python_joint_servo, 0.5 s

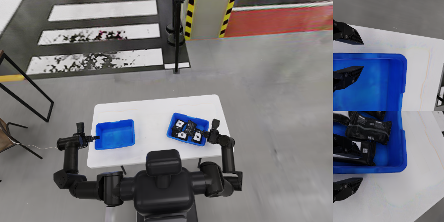R joints 1 -29 -14 -103 -87 68 -51, 429 -367 61, 45 0 -89, -35 -92 -17, 46. L joints -19 60 -9 -74 57 64 -14, 469 531 78, 43 -13 -89, 6 -98 17, 49. Camera -124 -18 1422, 51 -3 -86, -8 -100 -1
right.servo_j([0.014, -0.515, -0.253, -1.806, -1.522, 1.187, -0.895])
right.gripper.move(0.046)
left.servo_j([-0.338, 1.040, -0.157, -1.298, 1.000, 1.113, -0.239])
left.gripper.move(0.049)

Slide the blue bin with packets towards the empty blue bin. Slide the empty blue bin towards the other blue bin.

right.servo_j([0.014, -0.512, -0.254, -1.806, -1.522, 1.182, -0.902])
right.gripper.move(0.000)
left.servo_j([-0.407, 0.989, -0.230, -1.217, 0.940, 1.072, -0.268])
left.gripper.move(0.001)
